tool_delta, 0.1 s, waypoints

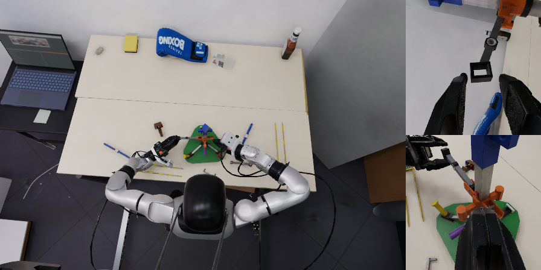R 61 904 292, -79 42 45, 49 0 87, 0. L -101 937 313, 80 -18 57, 24 97 -4, 30. Camera 1079, 1 94 33, 100 -1 0

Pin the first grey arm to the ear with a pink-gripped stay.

R501500500500500499500 L501495480502501500502
